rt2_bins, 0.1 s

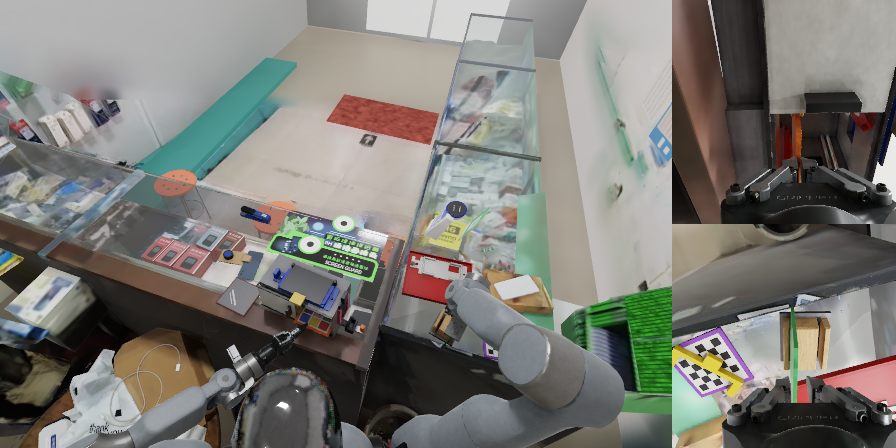R 385 -459 162, 31 -24 -92, 62 78 0, 18. L 435 11 72, 61 -79 1, -1 0 100, 5. Camera -105 -49 1154, 67 -5 -74, -6 -100 1

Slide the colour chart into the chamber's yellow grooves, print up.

0 128 128 128 128 128 128 210 130 127 128 128 128 128 255
